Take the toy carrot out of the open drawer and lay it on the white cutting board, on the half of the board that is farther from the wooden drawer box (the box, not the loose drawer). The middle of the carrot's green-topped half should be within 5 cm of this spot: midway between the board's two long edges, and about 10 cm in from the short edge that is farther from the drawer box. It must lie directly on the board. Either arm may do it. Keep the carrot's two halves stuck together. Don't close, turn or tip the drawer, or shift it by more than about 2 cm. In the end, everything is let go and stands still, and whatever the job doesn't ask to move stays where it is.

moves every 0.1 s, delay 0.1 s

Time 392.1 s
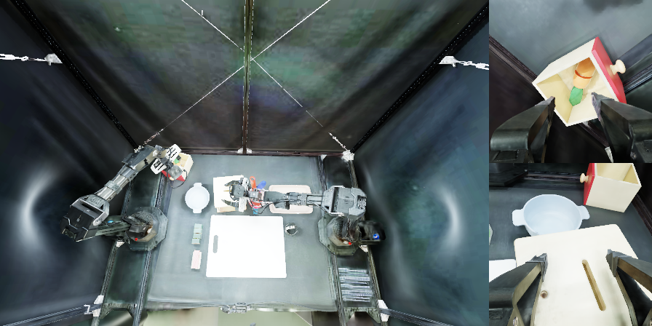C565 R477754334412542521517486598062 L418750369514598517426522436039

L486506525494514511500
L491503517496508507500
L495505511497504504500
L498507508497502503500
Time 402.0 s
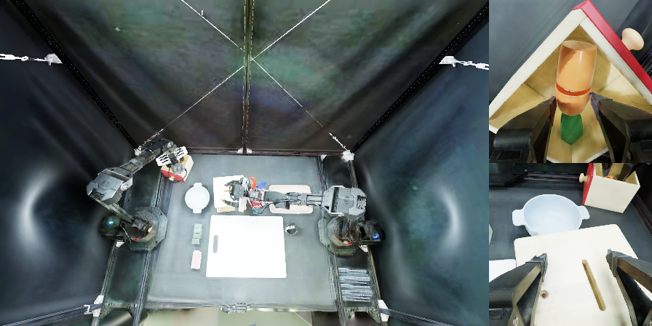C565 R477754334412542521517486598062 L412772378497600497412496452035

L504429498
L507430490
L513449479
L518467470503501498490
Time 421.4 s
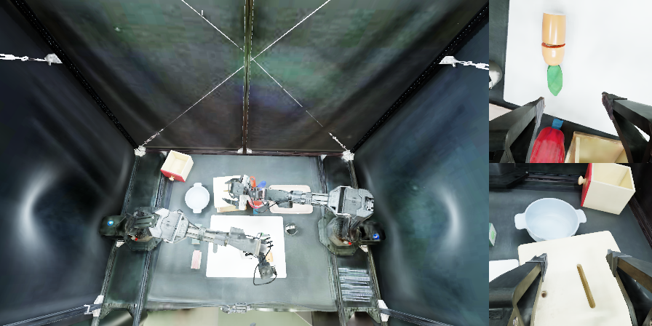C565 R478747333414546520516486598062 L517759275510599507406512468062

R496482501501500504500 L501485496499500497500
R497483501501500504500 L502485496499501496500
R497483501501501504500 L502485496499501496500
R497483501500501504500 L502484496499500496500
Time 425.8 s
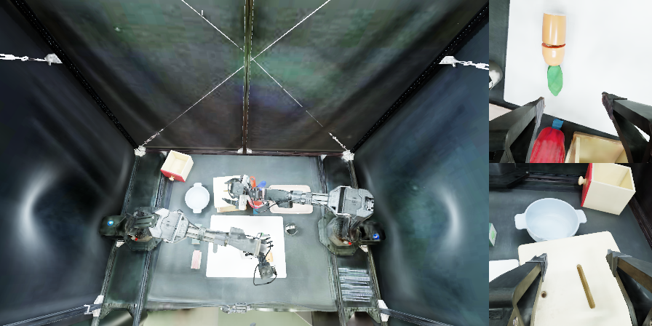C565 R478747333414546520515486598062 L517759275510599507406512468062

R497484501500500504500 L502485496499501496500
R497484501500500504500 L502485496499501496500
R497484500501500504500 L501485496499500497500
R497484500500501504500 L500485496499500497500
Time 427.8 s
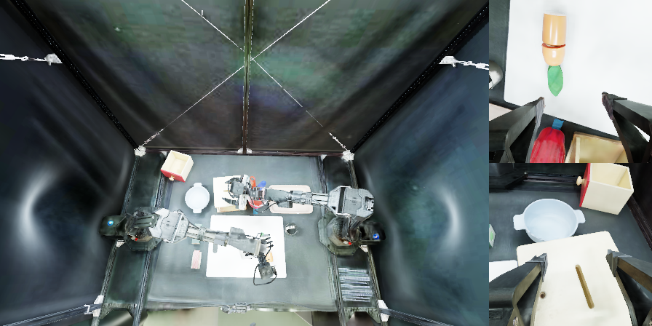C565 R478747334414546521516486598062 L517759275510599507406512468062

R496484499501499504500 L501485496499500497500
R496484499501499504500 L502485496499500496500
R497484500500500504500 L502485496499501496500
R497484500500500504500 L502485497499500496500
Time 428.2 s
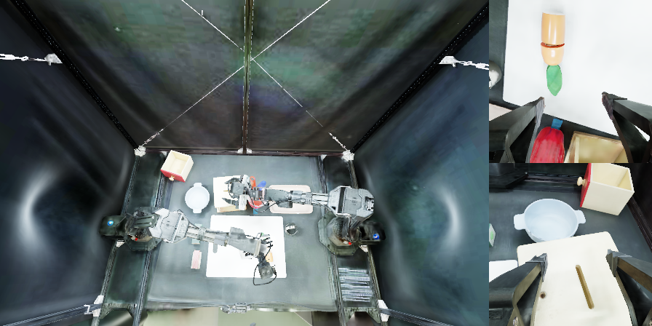C565 R478747334414546521516485598062 L517759275510599507406512468062

R497485499500500504500 L501485497499500497500
R497485500500500504500 L501485496499500497500
R497484500500500504500 L501485496500501497500
R497485500500500504500 L501485496499501497500
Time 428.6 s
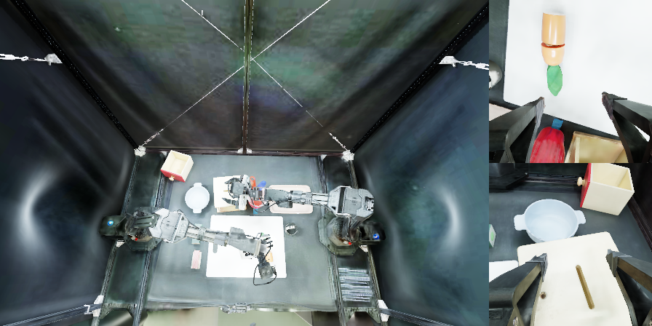C565 R478747334414546521516485598062 L517759275510599507406512468062

R497485500500500504500 L502485497499500496500
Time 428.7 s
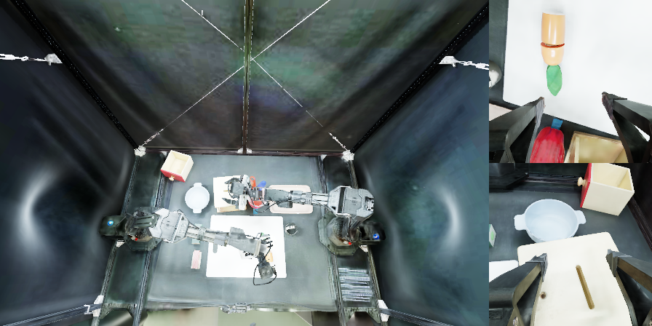C565 R478747334414546521516485598062 L517759275510599507406511468062

done
